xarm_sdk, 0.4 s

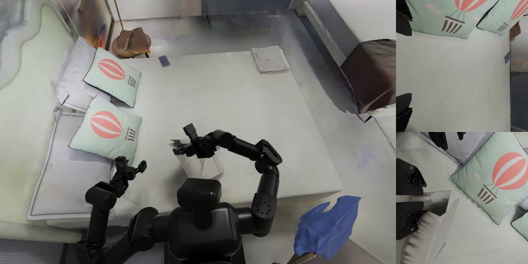R 417 108 352, 35 62 -70, 61 -72 -32, 10. L 408 358 279, 81 -15 -57, -16 -99 3, 82. Camera -92 15 1394, 51 -3 -86, -8 -100 -2
right.set_servo_cartesian([416.8, 107.8, 352.4, -155.5, -39.3, 24.4])
right.set_gripper_position(98)
left.set_servo_cartesian([408.2, 357.8, 278.8, 176.9, -55.0, -6.4])
left.set_gripper_position(850)

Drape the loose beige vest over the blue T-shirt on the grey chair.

right.set_servo_cartesian([418.1, 109.1, 357.4, -155.2, -39.9, 24.2])
right.set_gripper_position(0)
left.set_servo_cartesian([408.2, 357.8, 278.8, 176.8, -54.9, -6.4])
